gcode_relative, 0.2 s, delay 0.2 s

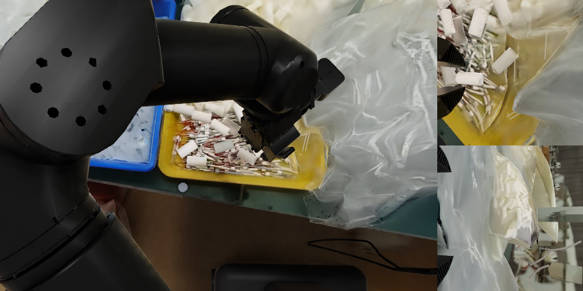R 364 -437 246, 89 37 -27, 38 -92 -1, 94. L 341 159 62, 0 0 -100, -75 -66 0, 25. Camera 175 241 780, 22 0 -97, 2 -100 1

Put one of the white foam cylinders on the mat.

T2 G91 G1 X0.7 Y-1.2 Z0.1 A0.0 B-0.2 C-0.6 S27.2
